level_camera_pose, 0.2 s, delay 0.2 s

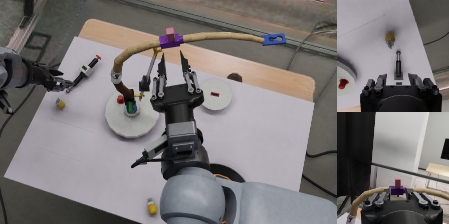R 8 578 360, -8 18 98, 99 -13 10, 32. L -299 911 491, 35 85 39, -75 1 66, 49. Camera 983, 0 92 39, 100 0 0
R502645340492518598599487510032 L425728373535585539425501566049

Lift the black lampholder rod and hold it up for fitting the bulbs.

R502644340492518598599487510032 L424730374533586538424500565050
